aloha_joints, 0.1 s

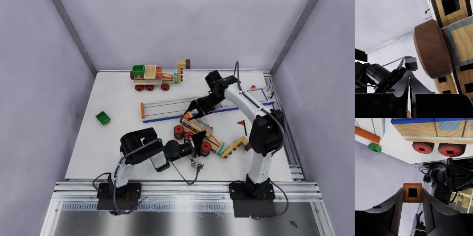R joints 24 109 96 -66 -37 83, 303 -22 186, -10 62 -77, -83 -48 -28, 31. L joints -60 120 31 88 6 117, 237 -90 125, 39 -92 0, 40 17 -90, 0. Camera -173 15 960, 51 2 -86, 1 -100 -2
[-1.055, 2.089, 0.541, 1.530, 0.111, 2.037, 0.00, 0.425, 1.898, 1.672, -1.154, -0.650, 1.442, 0.37]

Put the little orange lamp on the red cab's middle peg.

[-1.054, 2.087, 0.538, 1.551, 0.112, 2.037, 0.00, 0.440, 1.914, 1.655, -1.119, -0.713, 1.525, 0.00]
